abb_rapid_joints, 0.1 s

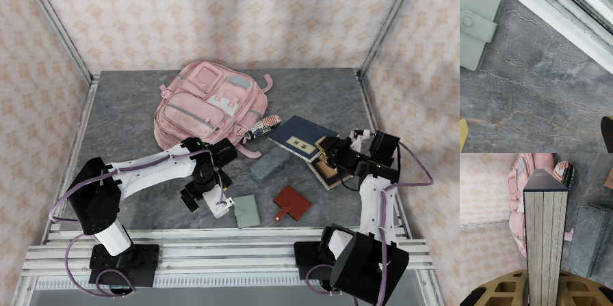R joints -26 57 36 -29 -55 43, 275 -277 190, 68 59 -43, -29 -33 -90, 14. L joints -51 96 70 -63 7 91, 155 49 92, -9 -7 -99, -59 81 0, 96. Camera -176 -11 957, 49 0 -87, -2 -100 -1
T_ROB_R: MoveAbsJ [-25.5,56.7,36.5,-28.6,-55.3,43.1], vmax, fine, tool0;
T_ROB_R: g_MoveTo 13.6;
T_ROB_L: MoveAbsJ [-50.7,96.2,70.3,-63.2,6.6,91.3], vmax, fine, tool0;
T_ROB_L: g_MoveTo 95.8;

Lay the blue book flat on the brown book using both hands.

T_ROB_R: MoveAbsJ [-34.1,62.3,36.0,-28.0,-60.6,38.4], vmax, fine, tool0;
T_ROB_R: g_MoveTo 0.0;
T_ROB_L: MoveAbsJ [-54.0,102.2,75.5,-60.8,3.9,94.7], vmax, fine, tool0;
T_ROB_L: g_MoveTo 97.2;
